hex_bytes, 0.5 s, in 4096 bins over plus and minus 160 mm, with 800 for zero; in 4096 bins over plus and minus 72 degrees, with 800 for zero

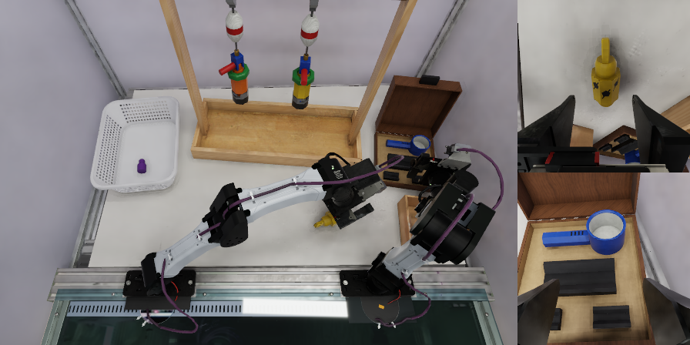R 502 854 518, 18 20 96, 98 6 -20, 83. L 206 863 365, 35 92 15, -40 0 92, 76. Camera 948, -2 87 50, 100 2 0

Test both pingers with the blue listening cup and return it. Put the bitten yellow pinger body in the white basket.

7FE8028048057FE7FE0C87FE8087FE800800800253
